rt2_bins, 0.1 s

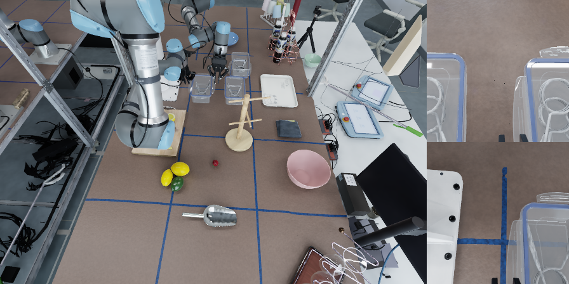R 186 -59 100, 9 29 -95, 100 -3 8, 19. L 369 -41 101, -10 -30 -95, -100 3 9, 19. Camera 396 -1134 1002, -2 57 -82, 100 5 1

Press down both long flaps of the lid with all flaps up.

0 128 128 124 128 128 128 198 128 128 124 128 128 128 200
